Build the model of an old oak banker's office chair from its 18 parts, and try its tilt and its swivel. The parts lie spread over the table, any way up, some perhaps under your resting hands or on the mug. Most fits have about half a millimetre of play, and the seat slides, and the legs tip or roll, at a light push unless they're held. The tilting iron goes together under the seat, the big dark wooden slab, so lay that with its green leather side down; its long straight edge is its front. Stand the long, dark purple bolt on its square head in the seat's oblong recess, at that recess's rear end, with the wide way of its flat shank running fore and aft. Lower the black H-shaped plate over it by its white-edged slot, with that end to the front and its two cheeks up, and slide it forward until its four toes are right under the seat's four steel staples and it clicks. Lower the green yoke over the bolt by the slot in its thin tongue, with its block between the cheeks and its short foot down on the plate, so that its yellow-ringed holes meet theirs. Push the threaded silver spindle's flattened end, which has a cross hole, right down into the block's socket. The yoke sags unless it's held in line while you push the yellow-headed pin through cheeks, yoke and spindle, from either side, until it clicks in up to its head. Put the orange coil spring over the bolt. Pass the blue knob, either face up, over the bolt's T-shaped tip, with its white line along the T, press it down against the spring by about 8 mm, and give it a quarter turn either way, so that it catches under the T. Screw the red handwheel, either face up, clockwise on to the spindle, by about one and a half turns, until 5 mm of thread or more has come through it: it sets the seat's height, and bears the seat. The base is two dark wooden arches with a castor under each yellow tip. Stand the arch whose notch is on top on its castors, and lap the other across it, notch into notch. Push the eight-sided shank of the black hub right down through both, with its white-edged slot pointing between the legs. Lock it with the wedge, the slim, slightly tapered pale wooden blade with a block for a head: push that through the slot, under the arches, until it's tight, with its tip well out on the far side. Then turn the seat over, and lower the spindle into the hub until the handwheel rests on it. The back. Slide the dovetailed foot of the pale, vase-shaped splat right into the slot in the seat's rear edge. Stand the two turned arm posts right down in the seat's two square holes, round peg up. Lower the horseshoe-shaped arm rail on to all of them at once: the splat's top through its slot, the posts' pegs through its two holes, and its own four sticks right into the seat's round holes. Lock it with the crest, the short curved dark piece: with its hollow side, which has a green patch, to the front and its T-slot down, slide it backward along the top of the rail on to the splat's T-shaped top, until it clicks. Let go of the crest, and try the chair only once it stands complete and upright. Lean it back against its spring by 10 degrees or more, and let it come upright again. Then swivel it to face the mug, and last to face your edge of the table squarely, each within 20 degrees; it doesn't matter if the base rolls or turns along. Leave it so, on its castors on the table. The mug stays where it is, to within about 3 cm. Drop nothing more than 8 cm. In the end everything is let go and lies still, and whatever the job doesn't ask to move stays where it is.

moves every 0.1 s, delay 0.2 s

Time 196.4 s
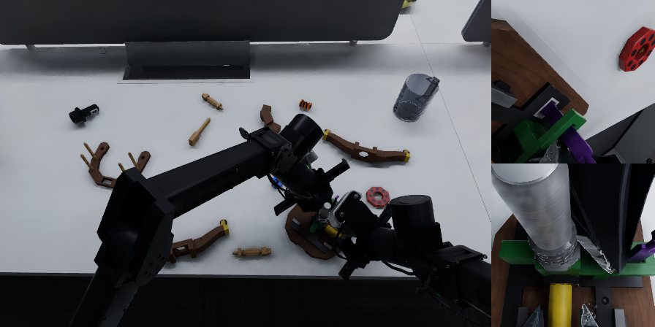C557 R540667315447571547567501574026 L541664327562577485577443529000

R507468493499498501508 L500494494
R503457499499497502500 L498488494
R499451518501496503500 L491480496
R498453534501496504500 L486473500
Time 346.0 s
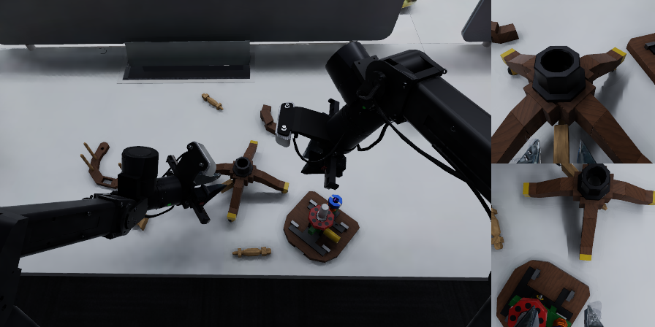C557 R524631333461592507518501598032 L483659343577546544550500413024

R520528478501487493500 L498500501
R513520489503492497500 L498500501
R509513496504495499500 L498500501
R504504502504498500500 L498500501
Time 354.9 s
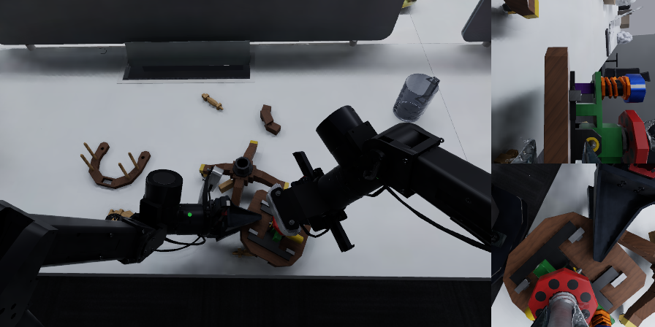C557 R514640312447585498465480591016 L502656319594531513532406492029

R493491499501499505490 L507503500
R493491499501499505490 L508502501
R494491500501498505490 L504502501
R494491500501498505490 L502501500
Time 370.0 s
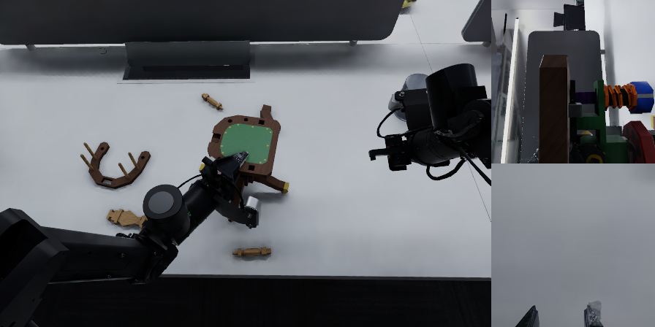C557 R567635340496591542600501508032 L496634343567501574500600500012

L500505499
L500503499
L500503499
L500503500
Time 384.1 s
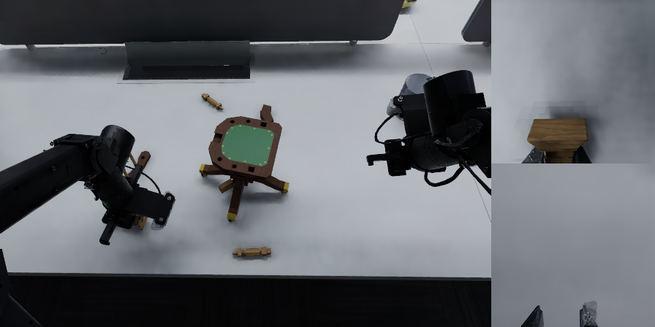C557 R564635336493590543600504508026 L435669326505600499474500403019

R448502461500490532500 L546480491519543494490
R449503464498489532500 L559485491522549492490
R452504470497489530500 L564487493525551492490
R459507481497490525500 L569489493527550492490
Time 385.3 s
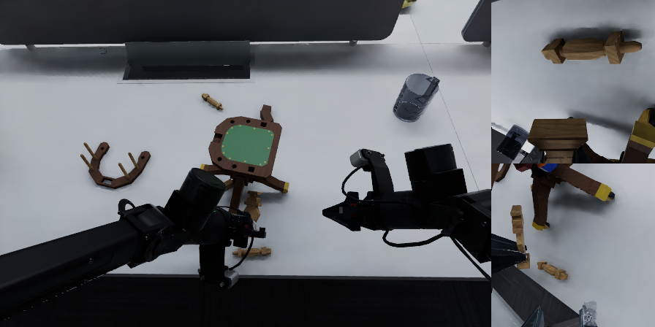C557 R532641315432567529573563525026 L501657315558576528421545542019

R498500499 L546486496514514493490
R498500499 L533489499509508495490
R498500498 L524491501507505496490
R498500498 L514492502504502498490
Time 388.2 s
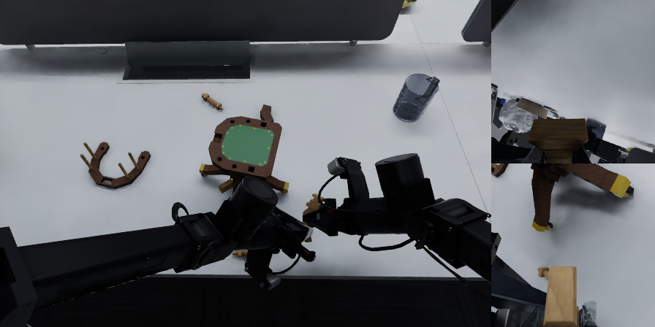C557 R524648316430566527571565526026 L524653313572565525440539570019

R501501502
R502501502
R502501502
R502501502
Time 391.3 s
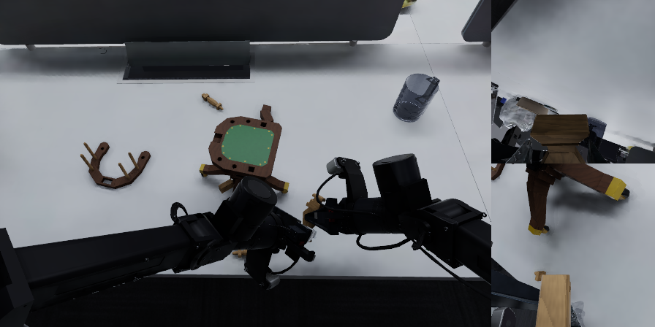C557 R524649316431567529572564524009 L524651312572564526440539570035

R498489503 L471490496487484498500
R496479505 L465494501479472495500
R486463512499500503493 L457499508472460491500
R479454516498499506493 L453501514469453488500
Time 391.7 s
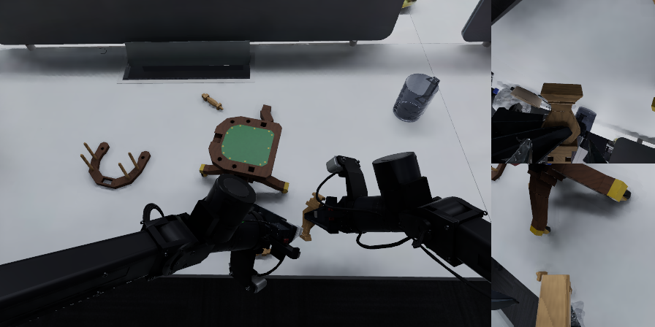C557 R523647317431566529572564525009 L515644311571564530434545560035

R467450522497499508493 L451503517469450485500
R459452523496498510493 L450504518470450482500
R452459526498504501493 L449506519471450480500
R449463529500511491493 L448506520472449479500
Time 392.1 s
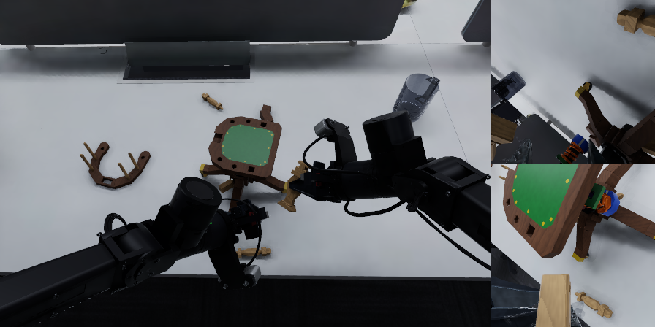C557 R514630325426562528568569525009 L498643316560565546427568499035

R453473532505520481493 L448507521475449477500
R460482533509526475493 L447508521477449475500
R467490531514529473493 L446508522479450474500
R471493530519530474493 L445508522481449473500
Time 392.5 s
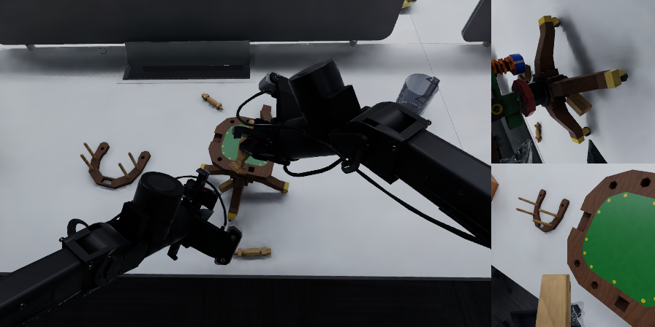C557 R492616336438568540578560519009 L479644324544567560467574442035

R476497530523529476493 L444508523483449471500
R478498531525527477493 L442509523485449471500
R481504531522521478493 L440508524488449470500
R482509531518516479493 L439508525491449470500
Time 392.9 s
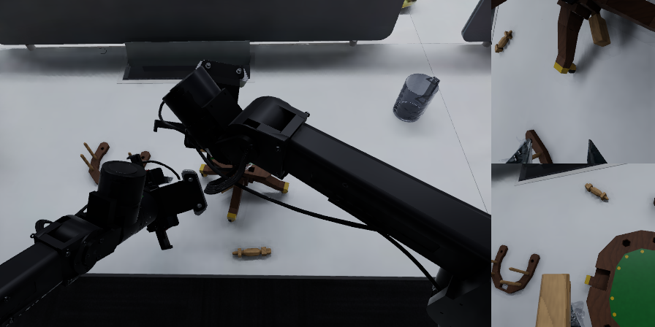C557 R477614346477566571595530502009 L457646333524568569535560428035

R497518523511510483493 L437505528494450469500
R511524514506506486493 L435504530497451470500
R516515507504503492493 L437503529500457473500
R516504504504503497493 L441503527501462476500
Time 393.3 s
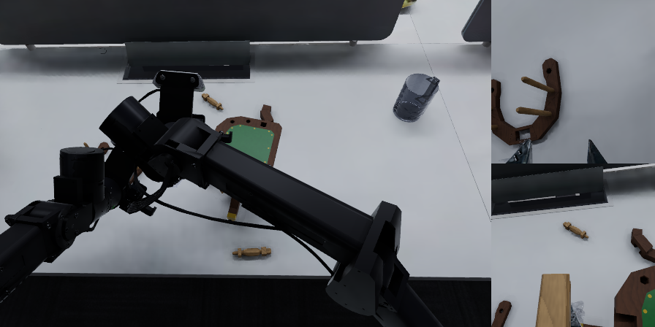C557 R470623355503554584599508491009 L432649342502570571589532466035

R512492502504502500493 L452502523502472482500
R507489502504502501493 L460501519502480486500
R505491502503502500493 L473501513502488491500
R505492502 L481500509501492494500
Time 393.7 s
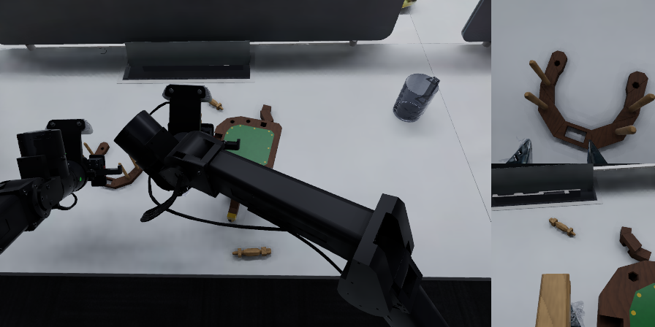C557 R473628356506553585599504490009 L411650351488570570599508510035

R505492502 L492500505501497497500
R505492502 L497500502
R505492502
R505492502
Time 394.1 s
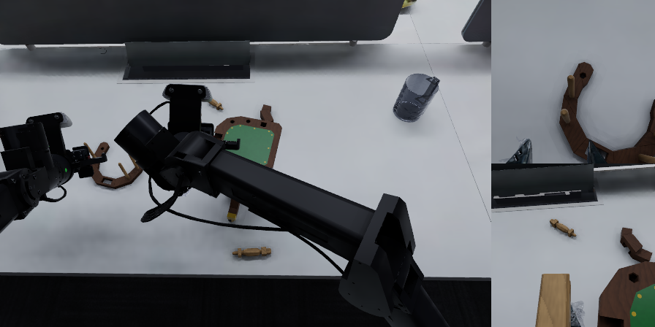C557 R473627356506552585599504490009 L404650354485570570598501519035

R505493501
R505495501
R504496501
R504496501
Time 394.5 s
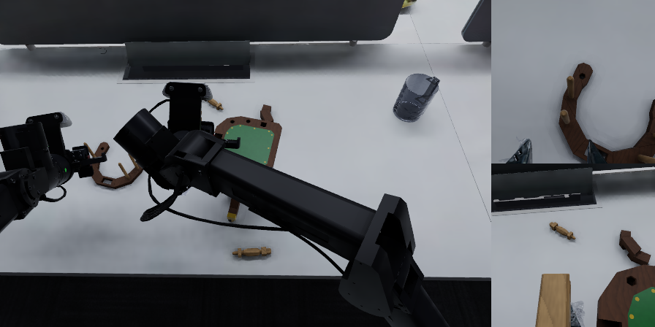C557 R473626356507552585599504490009 L404650354486570570598501519035

R504496501
R504496501
R504496501
R504496501
R503496500
R502496500
R502496500
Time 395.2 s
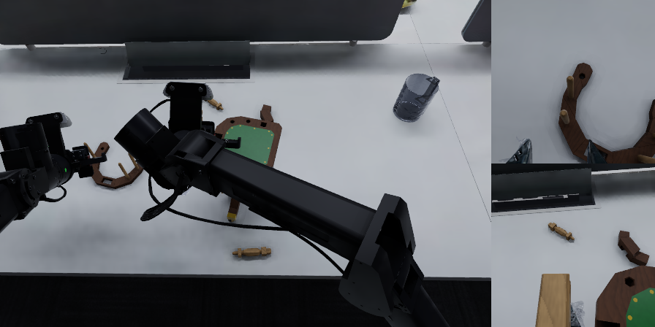C557 R474626356507551585599504489009 L404650354486570570598501519035

R502496500
R502496500
R502497500
R502497500
R502497500
R502497500
R501497500
R501497500
R502498500
R502498500
R501498500
R501497500
R501497500
R504496499 L509494499501502498500
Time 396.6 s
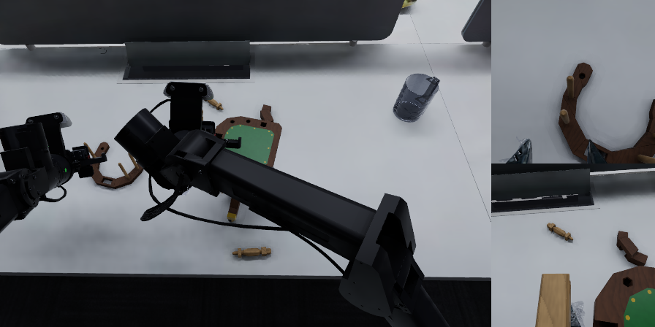C557 R474626356508551586599504489009 L404650354486570570598501519035

R508496498 L518489499503505496500
R506495499 L531479497509513491500
R503496501 L541473497513520486500
R501498501 L546469498517527484500
R501498501 L545468498520530484500
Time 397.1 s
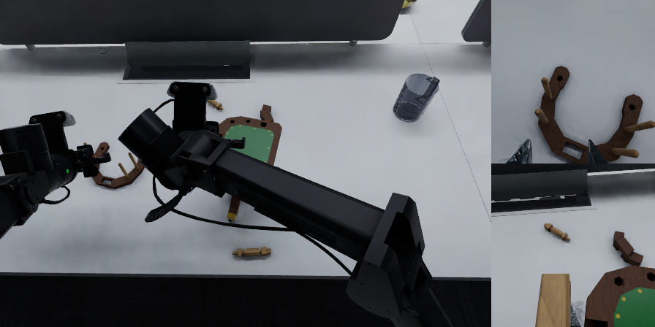C557 R476626356508551586599503489009 L411646353498566575599492510035

R501498501 L544469497520531486500
R501498500 L543469496519531487500
R501498500 L539470496516526491500
R501498501 L535474496513521493500
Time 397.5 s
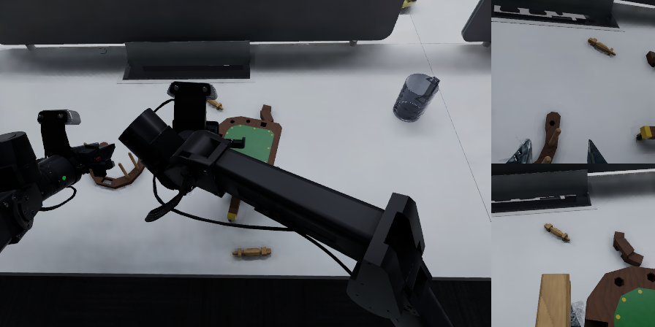C557 R476626356508551586599503489008 L428636353537544582592473472035

R501497500 L527481497508513496500
R501497500 L521485497505509498500
R501497501 L511491499503504499500
R500497501 L505493500
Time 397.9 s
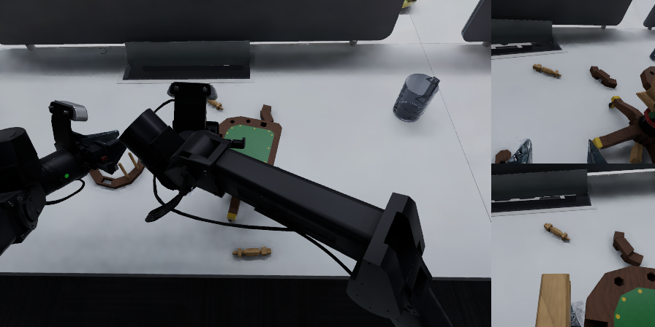C557 R476626356508551586599503489008 L439628353558529576581472449035

R500498500 L502494500
R501498500 L502496499
L502496499
R501498500 L502496499
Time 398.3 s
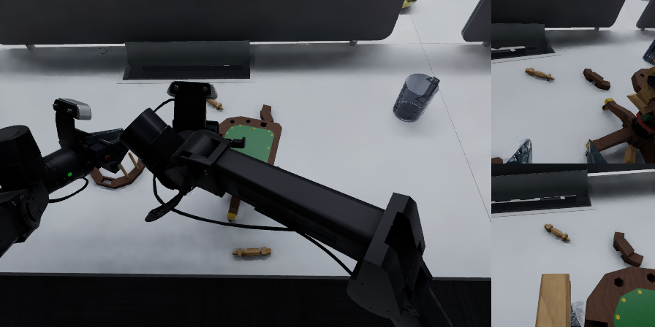C557 R476626356508551586599503489008 L440627353560528575580472447035

R500497501 L502496499
R501497501 L502497500
R501497500 L502497500
L502497500
L501497500
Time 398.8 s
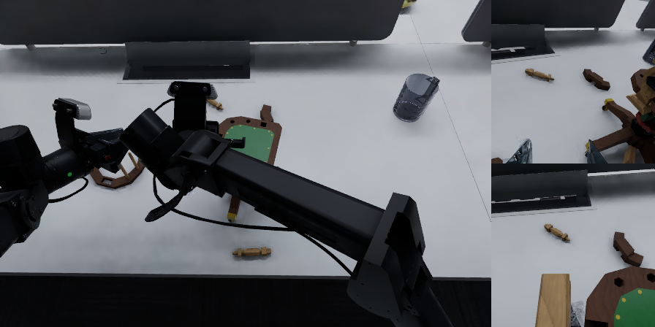C557 R476625356508551586599504489008 L441627352560528575580472446035

L501497500
R501498500 L501497500
L501497500
L502497500
L502497500
L501497500
L501497500
R500499500501500502493 L501497500
R501498500 L501497500
R500498500 L501497500
L501497500
L502497500
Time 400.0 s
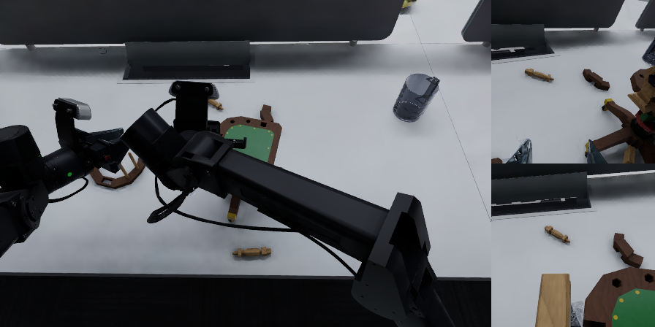C557 R476625356507550586599505489008 L441627352560527575580472446035

L501498500
hold
hold
hold
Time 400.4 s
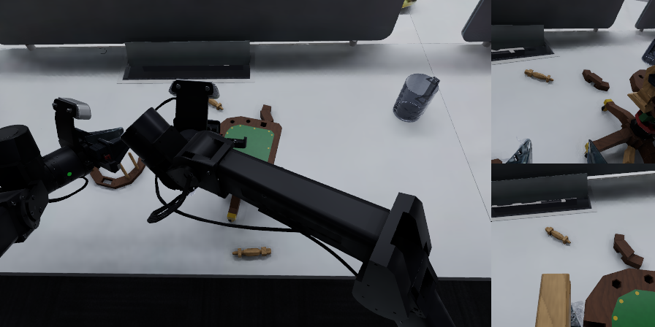C557 R476625356507550586599505489008 L441626352560527575579472446035

hold
hold
R499501499
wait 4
R501500499500500501493
R503501499
R503500498
R502499499
R501499498
R500500498
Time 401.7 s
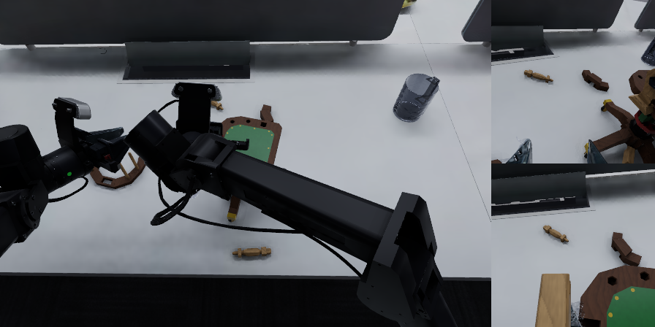C557 R477625355507550586599505488008 L441626352560527575579472446035

R499500498500501501493
R499500498500502501493
R500500498500504501493
R501501499500506500493
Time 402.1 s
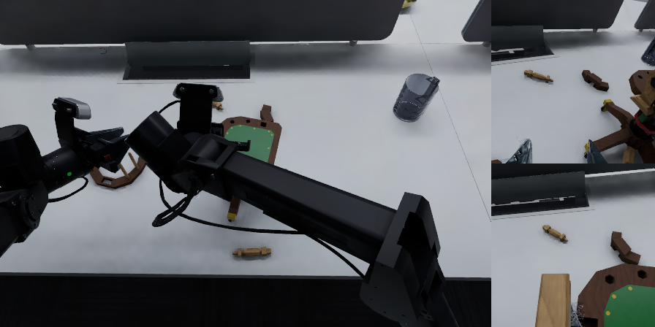C557 R478625355507550586599506488008 L441626352560527575579472446035

R503503499500508499493
R505504499499509498493
R505504499499508498493
R506504499499507498493
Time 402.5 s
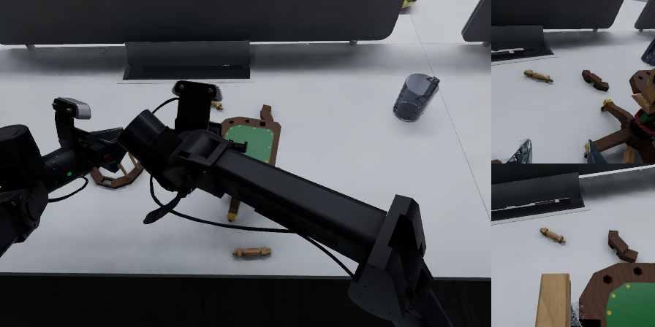C557 R477624354512550586598508481008 L441626352560527575579472446035

R506504499500504498493
R508504499500502498493
R507503500500502497493
R505498500
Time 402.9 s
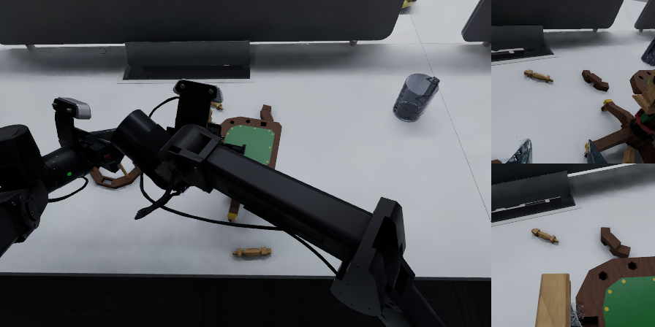C557 R478625354517551584597508476008 L441626352560527575579472446035

R504499500
R503502501
R503501501
R503501501
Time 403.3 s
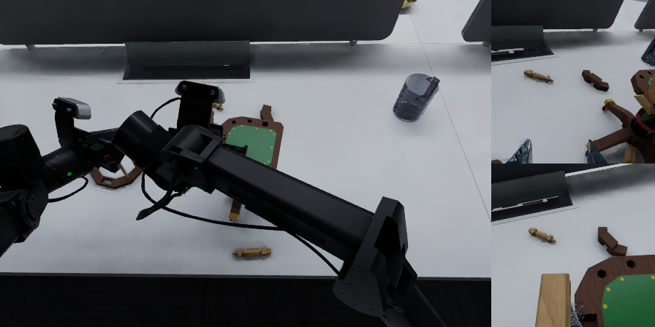C557 R479625354518551584597508475008 L441626352560527575579472446035

R503502501
R503502501
R503502501
R503502501
R503502501
R503502501
R503502501
R503501501
R503501500
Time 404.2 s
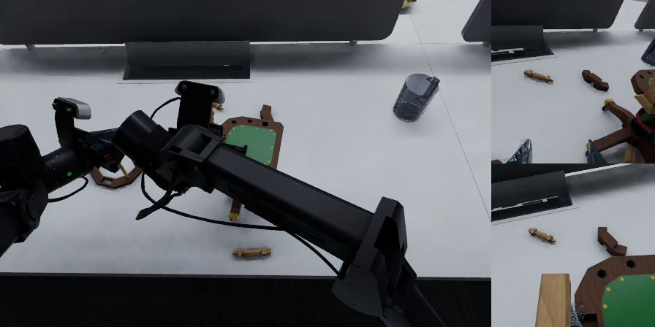C557 R479625354518551584596507475008 L441626352560527575579472446035

hold
hold
hold
hold
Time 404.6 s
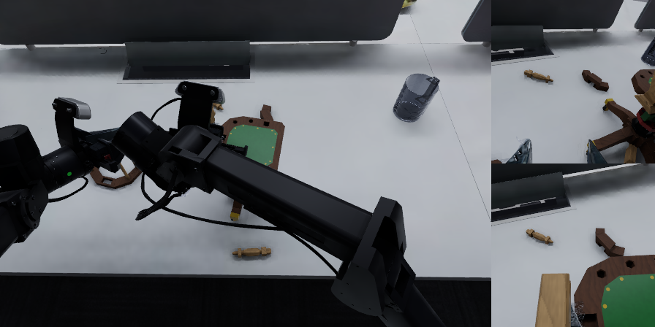C557 R480625354519551584596506474008 L441626352560527575579472446035

hold
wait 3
R498500501500498501493
R497499501500496501493
R495498501500495501493
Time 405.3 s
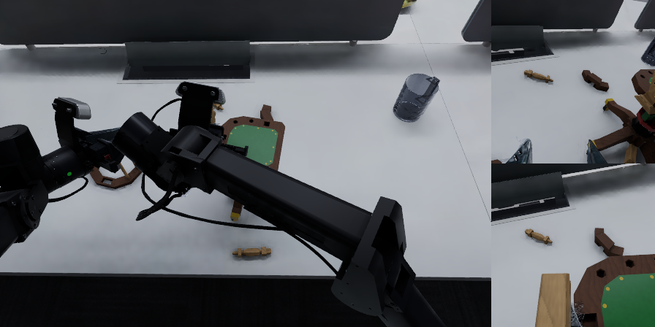C557 R480625354520550584596506474008 L441626352560527575579472446035

R493498501500494502493
R493499501500493503493
R492498500500493503493
R492497501500492503493
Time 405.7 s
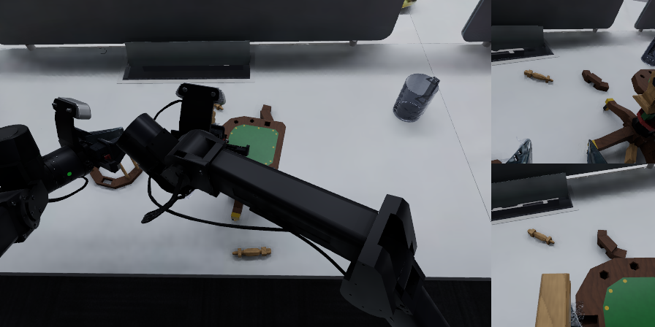C557 R480626355517550585597505478008 L441626352560527575579472446035

R492498500500490502493
R493496501500490503493
R492494501500491503493
R493495501500494503493
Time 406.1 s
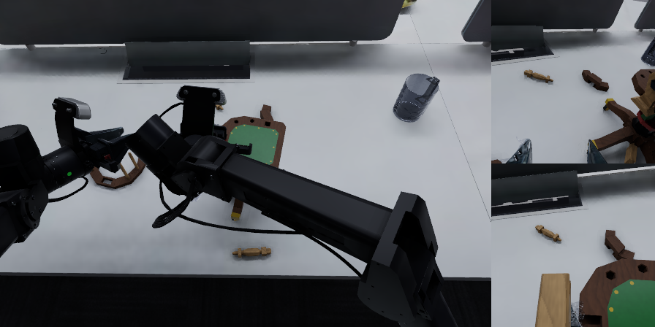C557 R479627355510550586599505486008 L441626352560527575579472446035

R493497500500496502493
R494497499500497502493
R494497499500497503493
R494497499500498503493
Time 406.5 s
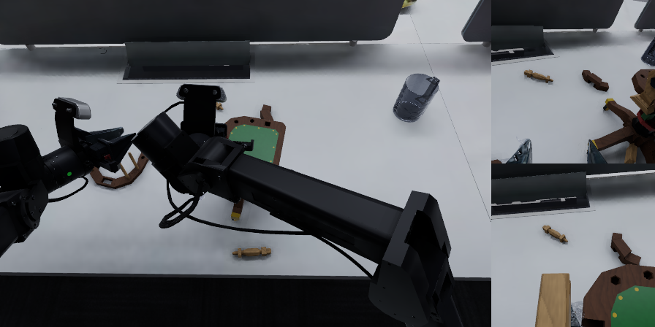C557 R479626355506550587599506490008 L441626352560527575579472446035

R494496500500498503493
R494496500500498503493
R495496499500498503493
R495496499500498503493
R494497499500498502493
R494497500500498502493
R495496500500498503493
R495497499500498503493
R494497499499498503493
R494497500499498502493
R495497500500498502493
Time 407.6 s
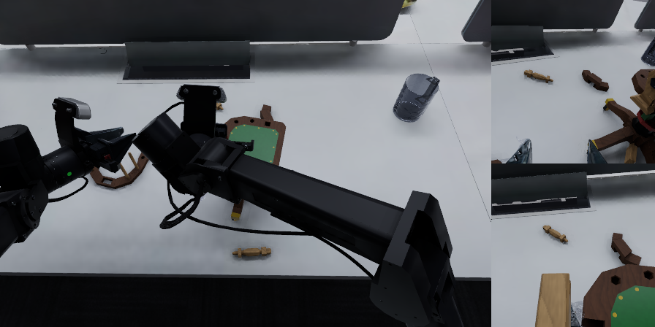C557 R479626355505549587599506490008 L441626352560527575579472446035

R495499499500498502493
R495500499500498502493
R494498500500498503493
R494497500500498503493
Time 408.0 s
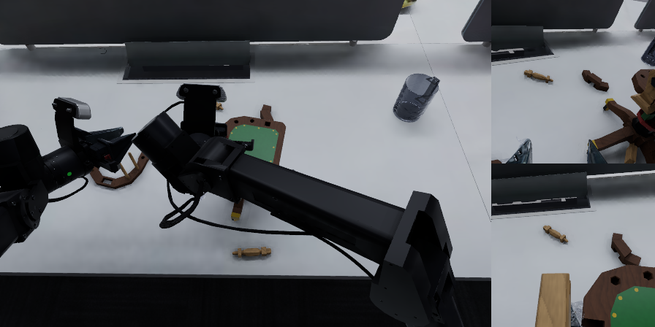C557 R479626355505550587599506491008 L441626352560527575579472446035

R495497500500498503493
R495497500500498503493
R495496499500498503493
R495494499500498502493
R495494499500498502493
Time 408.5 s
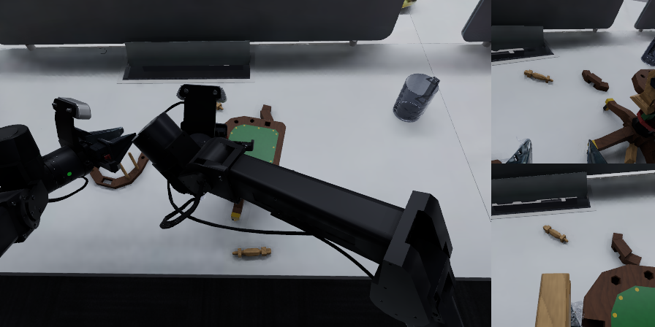C557 R479626355505550587599506490008 L441626352560527575579472446035

R495495499500498502493
R495496499499498502493
R496496499499498502493
R495496499500498503493
R495498499500498502493
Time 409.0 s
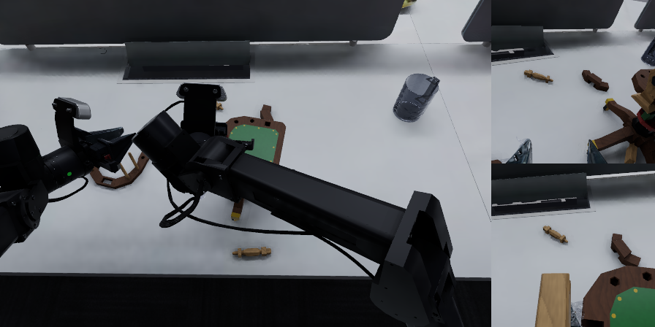C557 R479625355505550587599506490008 L441626352560527575579472446035

R495498499500498503493
R495497500500498503493
R494496500500498503493
R494496500500498503493
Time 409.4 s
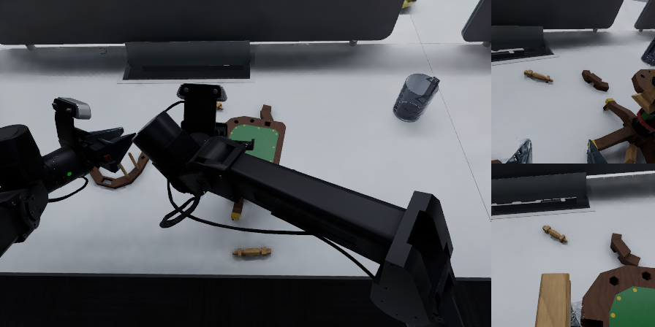C557 R479625355506550587599506490008 L441626352560527575579472446035

R495496500500498503493
R495497499500498502493
R495497499500498502493
R496496499500498503493
R497496499500498503493
R498496499500498503493
R498496499500498503493
R496497499500498503493
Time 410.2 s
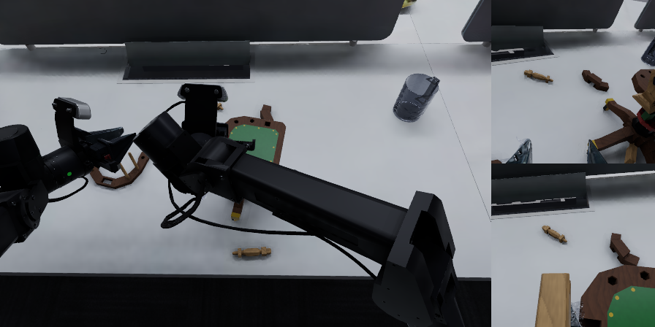C557 R480625355506550587599506490008 L441626352560527575579472446035

R495497499500498502493
R495497500500498502493
R496497500500498502493
R496497500500498502493
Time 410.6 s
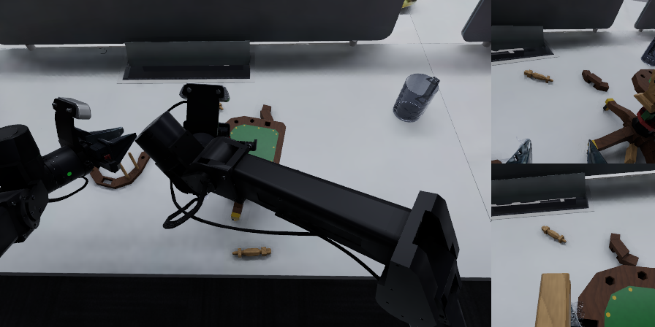C557 R480625355505550587599506490008 L441626352560527575579472446035

R495497500500498502493
R495497500500498502493
R495497499500498503493
R495497499500498503493
R495496500500498503493
R495496500499498502493
R495497499499498502493
R495497499500498502493
R495499500500498502493
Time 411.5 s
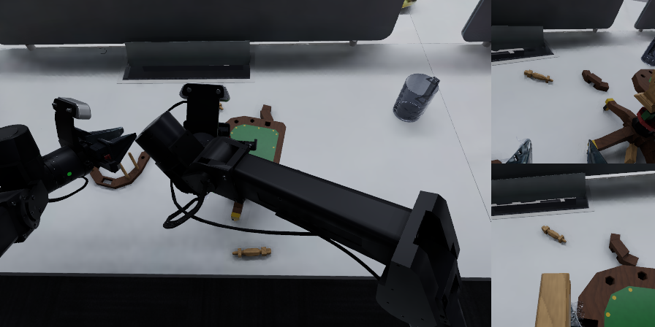C557 R480625355505550587599506491008 L441626352560527575579472446035

R495498500500498502493
R495498499500498502493
R495498499500498502493
R495499498500498502493
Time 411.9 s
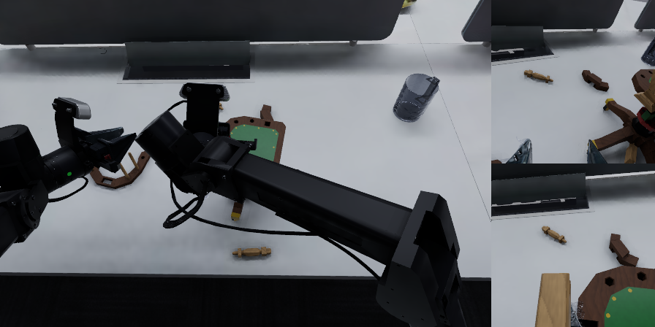C557 R480625355505550587599506491008 L441626352560527575579472446035

R495499497500498502493
R495498497500498502493
R495498497
R495498498
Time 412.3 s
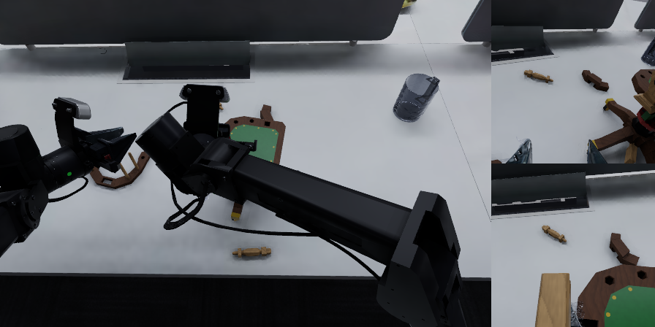C557 R480625354505550587599506491008 L441626352560527575579472446035

R495498498
R496498498
R496498498
R495497499
R495497499
R495497499
